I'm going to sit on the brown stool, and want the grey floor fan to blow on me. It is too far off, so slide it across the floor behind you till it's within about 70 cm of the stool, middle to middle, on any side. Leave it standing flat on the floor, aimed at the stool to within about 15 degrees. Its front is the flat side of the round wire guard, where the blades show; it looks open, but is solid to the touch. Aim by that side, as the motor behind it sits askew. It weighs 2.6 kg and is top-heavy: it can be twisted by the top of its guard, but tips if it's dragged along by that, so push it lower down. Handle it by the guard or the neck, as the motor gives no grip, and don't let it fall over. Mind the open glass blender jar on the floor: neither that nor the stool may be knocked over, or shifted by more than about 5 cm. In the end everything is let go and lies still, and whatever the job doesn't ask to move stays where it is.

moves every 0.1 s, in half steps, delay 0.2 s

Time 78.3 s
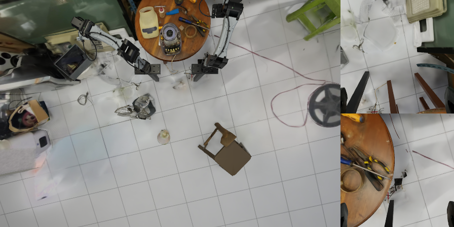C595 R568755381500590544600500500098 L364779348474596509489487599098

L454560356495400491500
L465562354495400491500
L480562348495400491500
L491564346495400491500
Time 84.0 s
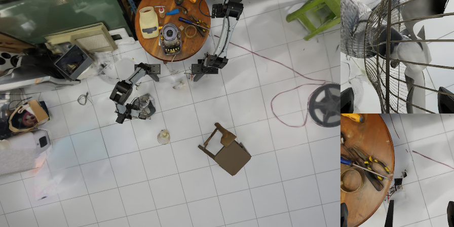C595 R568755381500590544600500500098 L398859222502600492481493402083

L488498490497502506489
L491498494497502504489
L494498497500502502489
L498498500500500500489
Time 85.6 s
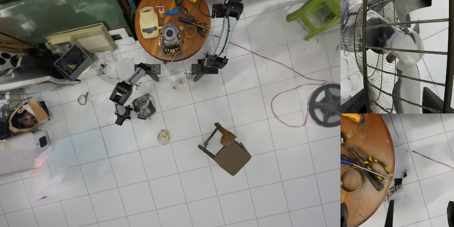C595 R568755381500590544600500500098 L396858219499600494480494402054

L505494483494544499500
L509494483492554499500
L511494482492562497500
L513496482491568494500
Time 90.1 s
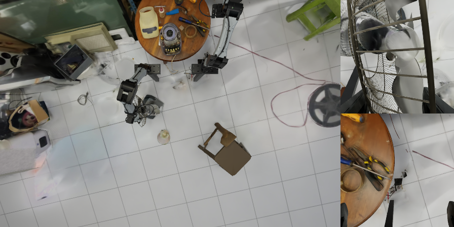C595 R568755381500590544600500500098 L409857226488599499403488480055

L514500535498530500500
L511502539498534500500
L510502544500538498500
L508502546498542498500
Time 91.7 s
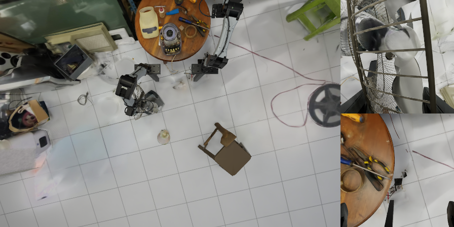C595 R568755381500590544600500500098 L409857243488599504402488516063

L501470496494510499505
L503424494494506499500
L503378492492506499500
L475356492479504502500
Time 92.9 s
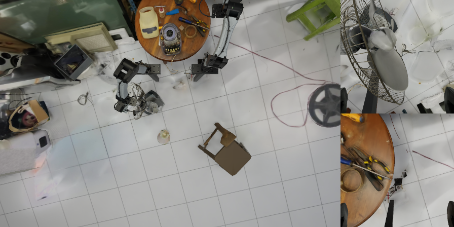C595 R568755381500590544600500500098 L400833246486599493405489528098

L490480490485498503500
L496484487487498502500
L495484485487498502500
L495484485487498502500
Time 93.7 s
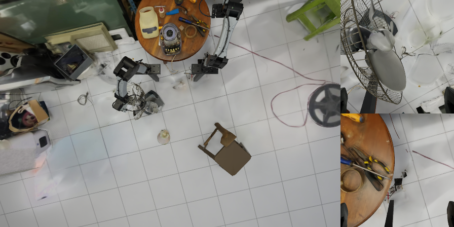C595 R568755381500590544600500500098 L398831247486598489404490527098

hold
hold
hold
hold
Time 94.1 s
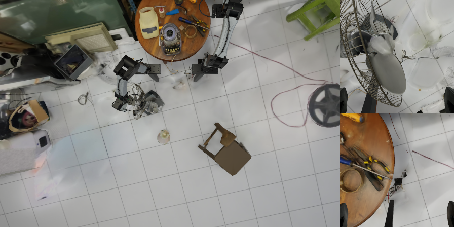C595 R568755381500590544600500500098 L398831246486598486404490527098

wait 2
L479504490501520492500
L459508479501538484500
L427520467501566470500
L411536462503586460500
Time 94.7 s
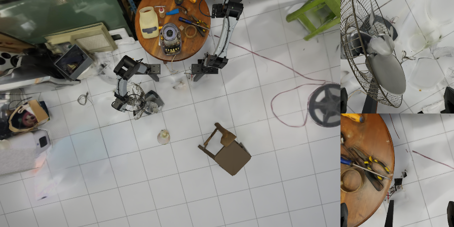C595 R568755381500590544600500500098 L396830245486598486405491530098

L415566473505598450500
L428590481506602444500
L463628493505596438500
L487654496501592435500
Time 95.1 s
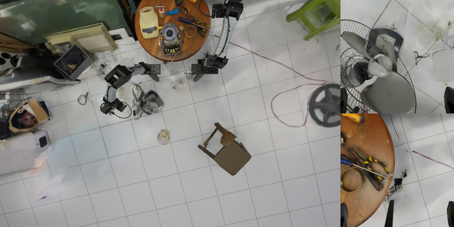C595 R568755381500590544600500500098 L378836238495599487425505566098

L516672499499578437500
L530676493494568440500
L531674485491554448500
L528670481490544454500
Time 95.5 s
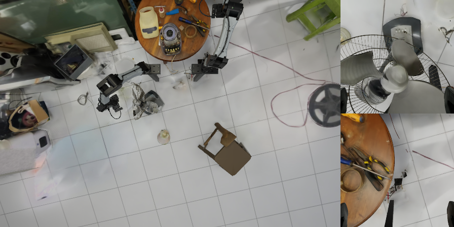C595 R568755381500590544600500500098 L374860239519597486464521591098

L524670480489530459500
L525672484490520464500
R486504500500498502500 L538672494491510468500
R472508499497498504500 L552670505493502468500
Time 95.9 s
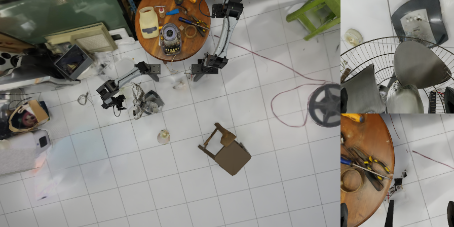C595 R568755381500590544600500500098 L377888238536590476489529595098

R442516496495494507500 L570646516495498471500
R418524494492492511500 L583624523495494471500
R394532481489492514500 L595584527499494471500
R379532472489494516500 L592560520501494474500
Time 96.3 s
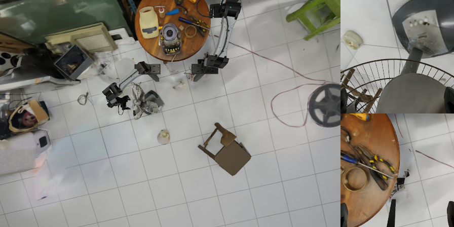C595 R562756381497590543600502504098 L380915237544585471494535593098

R373534457487496516500 L587532515502494478500
R375534449487498516500 L579518510503496482500
R385536437483500513500 L579510510502502486500
R390536432484500511500 L577510514504510489500
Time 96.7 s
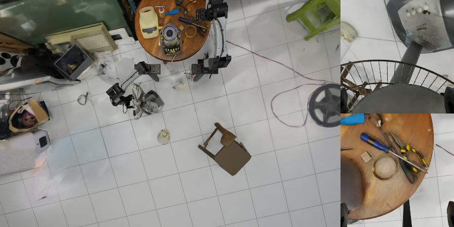C595 R540762377486593534598510515098 L389923239551581470495537593098

R398534421484502509500 L570502506501518492500
R404536414483502507500 L585498503504524489500
R411536405483504505500 L609500503505518485500
R416536402483506503500 L637502504506514477500
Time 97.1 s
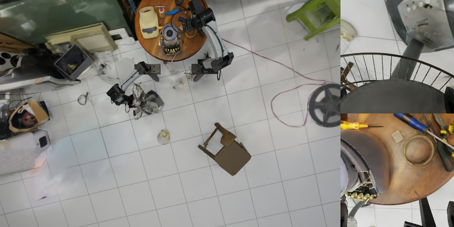C595 R520769364479595523596516522098 L394924240547582467497538592098

R425536395484508501500 L667502507508508469500
R429534394484510501500 L694502516509506459500
R436534391484512499500 L717504526513504451500
R439534388484512497500 L728504534515500448500
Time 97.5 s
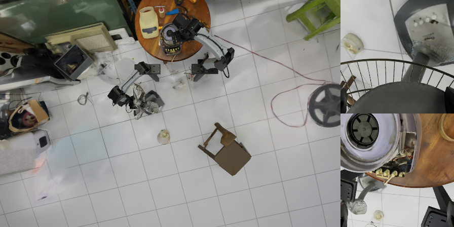C595 R504774346477596512594519527098 L396924236533586462495542591098

R443538384483514493500 L728504540520496447500
R448542383483516491500 L722504545522494447500
R456542383486518489500 L713504548523490449500
R460540379488520488500 L702506552523488451500
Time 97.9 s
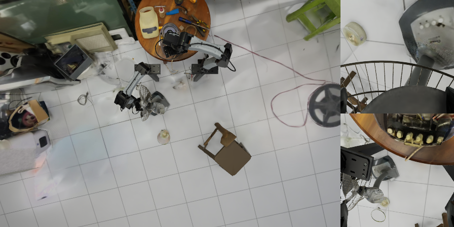C595 R493779325477597503594521528098 L413924230534585460493544589098

R467540378492520488500 L696506553525482452500
R471542377496520489500 L691508556527478452500
R473542379499518492500 L690510562529472448500
R475542380503518492500 L687512566532466445500
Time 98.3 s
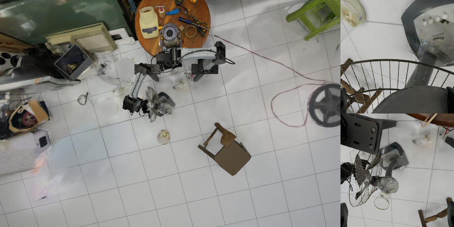C595 R486786303483598496595517526098 L431923225540584463487545589098

R474550384509514495500 L680512572534464443500
R475556386514512498500 L674512586538464444500
R478570395520508502500 L663510600542466446500
R475578400524506504500 L653508608544468449500
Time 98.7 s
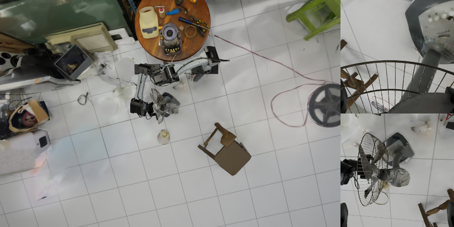C595 R484794281489599497596511526098 L447923218550581470477547585098

R476588408529502509500 L638508614543472453500
R477596415530500511500 L625510618542474457500
R480592427530498513500 L609510621544478459500
R482586440530496515500 L598512623543482463500
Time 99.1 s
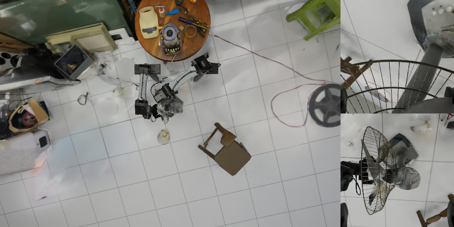C595 R482809262490599507595507530098 L458923216559577478470547583098

R486570455525496517500 L580510622543484465500
R490558466522496516500 L567508617540486467500
R494542477518498513500 L521480601540488467500
R493534484516498511500 L479452584538488468500
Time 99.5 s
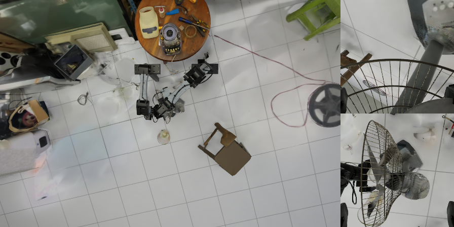C595 R482824250486597518593507536098 L462923215562576481468546583098

R492518497515500509500 L483456582538490470500
R495510505513500506500 L497466562528492479500
R496504511511502504500 L514478535515492486500
R498502512511502504500 L521484520508492491500
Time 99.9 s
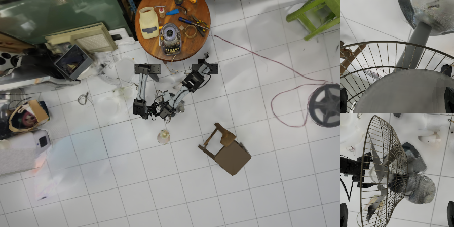C595 R481829246481596521592510538098 L458920224570571493471538588098

R500502512510500502500 L518486511507494493500
R500504512510500502500 L515488509505494495500
R502504511510500500500 L511490506505496495500
R504504511508500499500 L509494506
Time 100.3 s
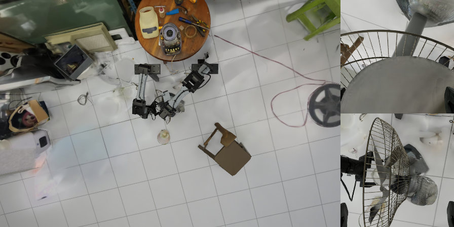C595 R481829246479595522592511537098 L459918227572569496470536588098

R505502509506500499500 L507496505
R506498509 L507498505
R505500507 L505498505
R505500505 L505500507
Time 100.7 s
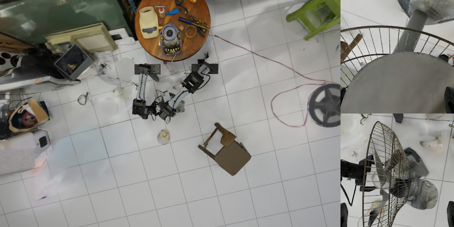C595 R480829247479595525592511538098 L459917226573568498469536588098

R504500503 L505500505
L505500507
L505500507
L505500505
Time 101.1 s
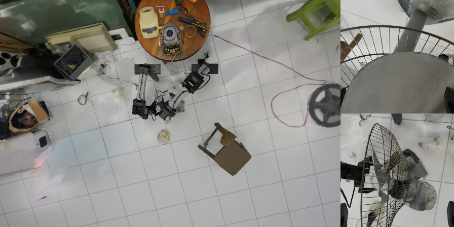C595 R481829247479594526592510538098 L459917226573568498469536588098

L505500505
L505500505
L505500505
L503500505
L503500505
L503500505
L503500505
L503500505
R491510480492500497500 L490474498
R482520464487502496500 L477448492
R475534449479502492500 L463426481499500504500
R468546441473502491500 L446416472497500508500
R470550442471502491500 L437426466491500515500
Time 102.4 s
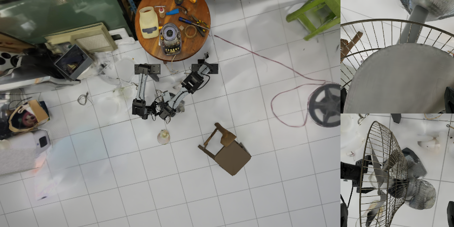C595 R481830246481595524592509537098 L459913227574567500469535588098

R468556450469504490500 L420438457486498524500
R468560454467502492500 L411442454484496532500
R467560456467502492500 L408450455484494536500
R472566463468500494500 L402452458484494542500
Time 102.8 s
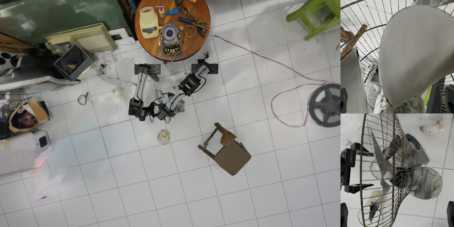C595 R479838240486598515594508534098 L456899224575566500471534590098

R479574470475500494500 L396452465484494544500
R486576477479498494500 L396456469486494546500
R485568481482498497500 L391454471485494548500
R486560485486498498500 L387452472487494551500
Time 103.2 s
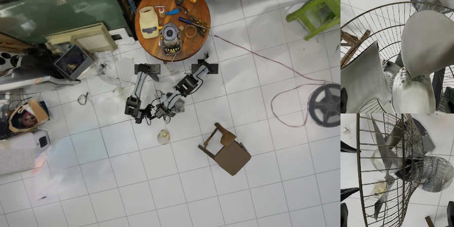C595 R476847237490599504595509531098 L449888219569572498467535588098

R484550485490498500500 L388452476487496551500
R484542487492498501500 L386448480487496551500
R486534489492498501500 L383446483489496553500
R486528489492496501500 L385446486489496551500
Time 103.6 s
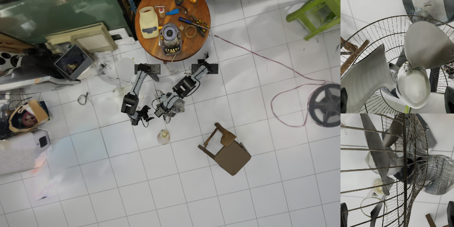C595 R476855236491600501595508531098 L441878216560580495462533586098

R486520489494498501495 L382444487489496553500
R487518492494498501495 L381442493491498553500
R497510493496496501489 L389450497491498549500
R503502492493496503489 L397460496492498545500
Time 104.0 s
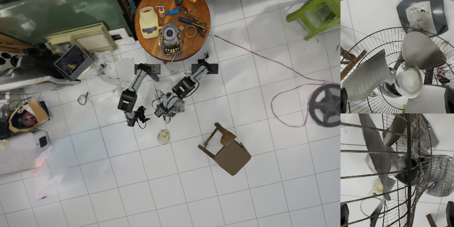C595 R475857236491600500595509531095 L432868215549587493457530585098

R512500490495492505489 L413480497493498537500
R515494486493488507489 L425494497496498534500
R517484473493480505489 L434500494497498530500
R524482466496472501489 L437500491495498528500
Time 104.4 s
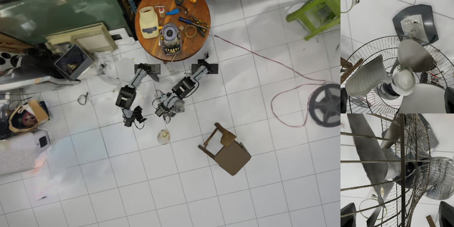C595 R476859236489599499595510531080 L426862215540591492455528585098

R534482455497464495489 L437500489493498527500
R542484446495456493489 L437500487492498525500
R554486438496450489489 L442498486492498523500
R562488434497446485489 L452498485492500521500
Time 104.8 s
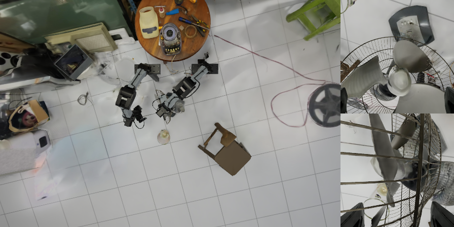C595 R474858235482598499591517537064 L425862217538592493453525585098

R568492435497442485489 L468498486495498515500
R569496433497440485489 L484500489496498511500
R563500440498442487489 L493500493
R556500449498446487495 L499500496
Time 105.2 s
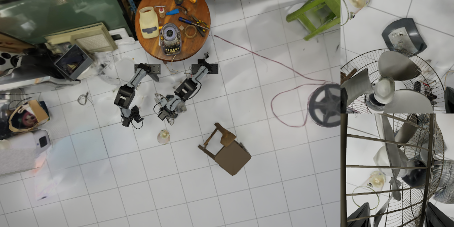C595 R478857228483599496583516554054 L419862215531595491451524584098

R551502454498448489495
R548502456497448491495
R548500456497446491505
R549500454497444493500
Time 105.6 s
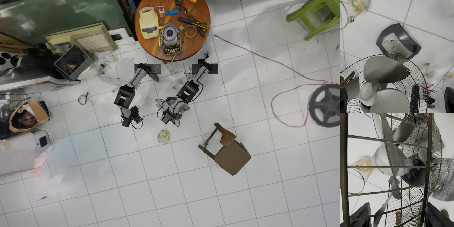C595 R485857222487599494570514570053 L418862215528595490450523584098

R551500454497442493500
R551500454497440495500
R552500456495438495500
R555500455495438495500
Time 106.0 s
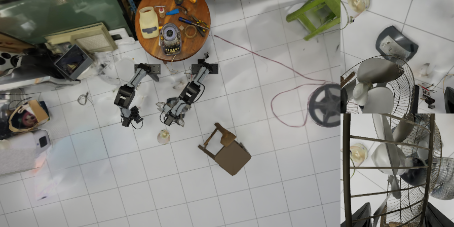C595 R491857218490599493557512581052 L418862215528595490450523584098

R558500458495436495500
R560500460495434495500
R562500462495434495500
R565500465495432495500
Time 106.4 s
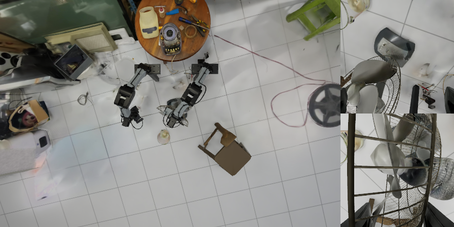C595 R497857214492599492541511590052 L418862215528595490450523584098

R569502467495432495500
R572502470493430493500
R576502475493430493500
R500500500500500500500 L500500500
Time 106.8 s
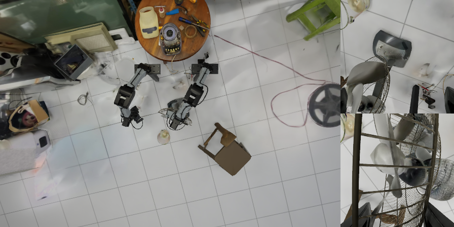C595 R502857211494599491523510597052 L418862215528595490450523584098

R500500500
hold
hold
R503504505497500493500
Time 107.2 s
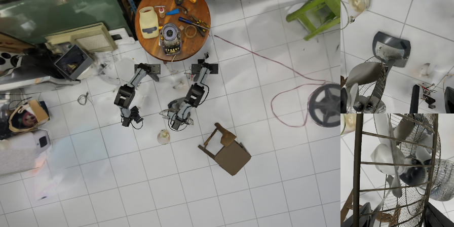C595 R504856211493599491519510598052 L418862215528595490450523584098

R508510510494498487500
R518508513494494487500
R527504519494490489500
R536504516494484489500
R542504514496476489500
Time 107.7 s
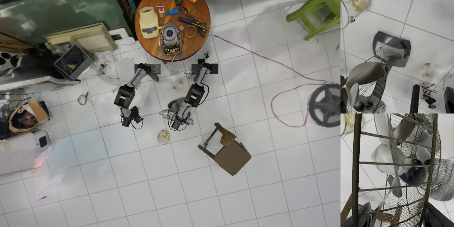C595 R504856211493599490520511597052 L418862215528595490450524584098

R549506509498470487500
R556506504500464488500
R565508501500458486500
R569506502502454486500
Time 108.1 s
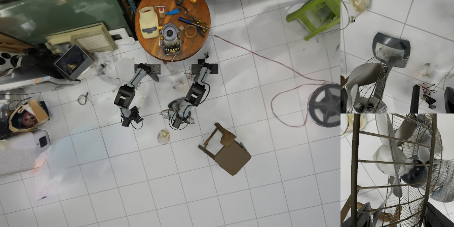C595 R505856212492599488516514598052 L418862214528595490450524583098

R566504504500452486500
R566504506502452488500
R570504508502450488500
R572504507502446488500
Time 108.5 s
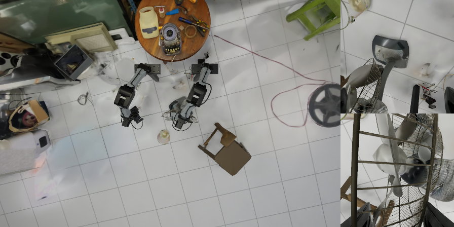C595 R511856211495599487505513599052 L418862215528595490450524584098

R574504509502444488500
R573504511502444488500
R573504513502444490500
R573504515502444490500
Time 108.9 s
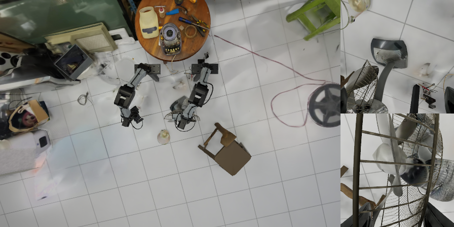C595 R516856211497599487490513599052 L418862215528595490450524584098

R570504518502446488500
R568504520502446488500
R567504522502446488500
R567504524502446488500
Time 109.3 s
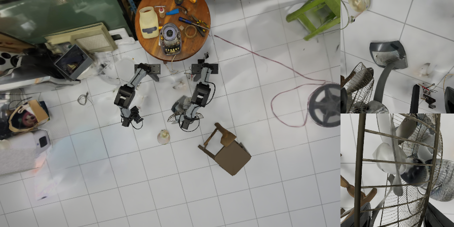C595 R523856211499599487474512596052 L418862215528595490450524584098

R565504526502446490500
R562504527502446490500
R562504529502446490500
R560504529502446490500
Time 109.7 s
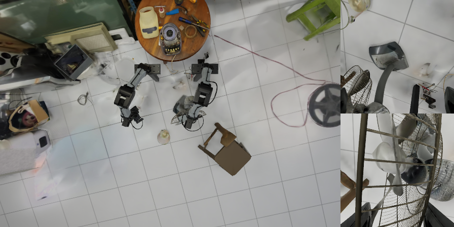C595 R529856213501599488459512591052 L418862215528595490450524584098

R558504530504446491500
R558502530504446491500
R555504532504446491500
R555502534502446490500
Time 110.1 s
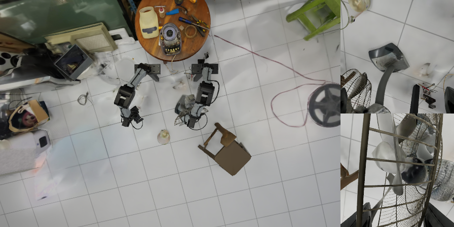C595 R534856215503599488446511583052 L418862215528595490450524584098

R554506528504450491500
R555508522506452491500
R551510511505460493500
R554512507507462493500
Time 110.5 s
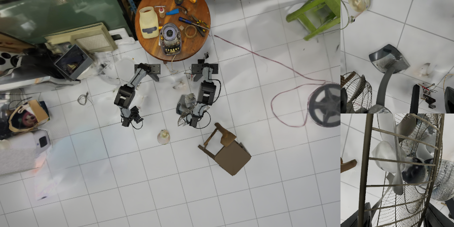C595 R539856217504599489435511576052 L418862215528595490450524584098

R552512505507462493540
R550514503506464491540
R532496502504476491529
R507474493499490494507
